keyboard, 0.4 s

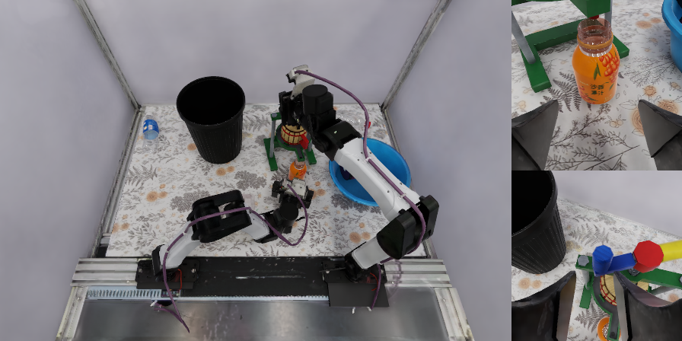R 91 615 591, -35 30 89, 93 -2 37, 43. L 134 886 469, 29 4 96, 96 2 -29, 86. Camera 961, -1 86 51, 100 1 0

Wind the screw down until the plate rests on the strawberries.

R> a4 f4 w10 x1 L> x1
